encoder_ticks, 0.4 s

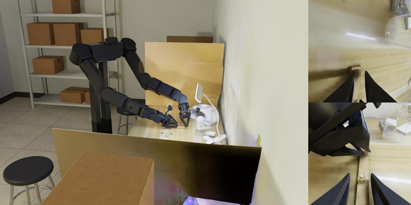R joints -48 -8 47 -27 -26 16 5, 622 131 23, 62 67 -41, 72 -69 -3, 34. L joints 58 9 39 27 4 28 -50, 675 176 23, 45 -22 -86, 66 -57 49, 17. Camera 1806 -1099 797, -71 62 -34, 66 75 0
1504,1954,2578,1738,1752,2233,2108,34,2705,2152,2490,2359,2097,2362,1481,17

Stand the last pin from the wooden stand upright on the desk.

1489,1949,2586,1748,1755,2234,2112,35,2708,2150,2492,2351,2097,2366,1482,16
